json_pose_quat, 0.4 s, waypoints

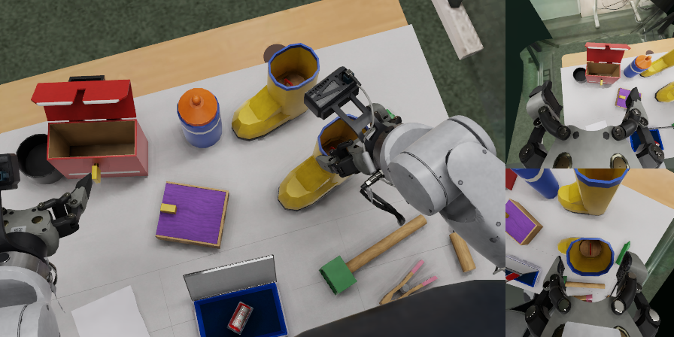R 437 -176 144, 47 19 -86, 38 -92 1, 100. L 461 248 256, 82 -11 -56, -14 -99 0, 121. Camera 193 38 1048, 26 -7 -96, -28 -96 0
{"right": {"position": [0.437, -0.176, 0.144], "rotation": [0.047, -0.946, -0.190, -0.257], "gripper": 0.100}, "left": {"position": [0.461, 0.248, 0.256], "rotation": [0.031, 0.881, -0.063, 0.468], "gripper": 0.121}}

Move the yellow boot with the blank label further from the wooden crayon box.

{"right": {"position": [0.445, -0.172, 0.129], "rotation": [0.048, -0.946, -0.194, -0.256], "gripper": 0.060}}
